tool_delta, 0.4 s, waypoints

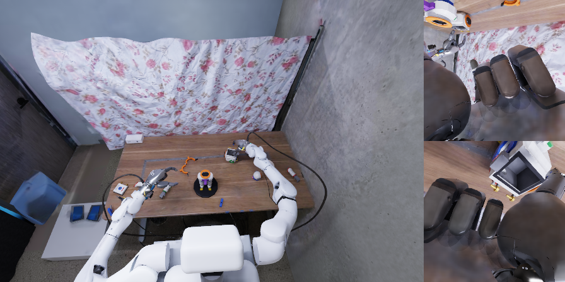R 189 1160 890, -25 97 6, -21 1 -98, 90, tips -57 -105 237, -61 -211 242, -20 -140 138, -1 -142 133, 16 -149 128. L -219 1010 562, 61 75 25, -16 -19 97, 71, tips -95 123 213, -96 209 218, -43 152 124, -25 150 119, -8 162 111. Camera 1284, 1 76 65, 100 -1 0

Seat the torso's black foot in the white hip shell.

R508500546500499503502t500500500i500501500 L500500500500500500502t500500500i500499500m500500500
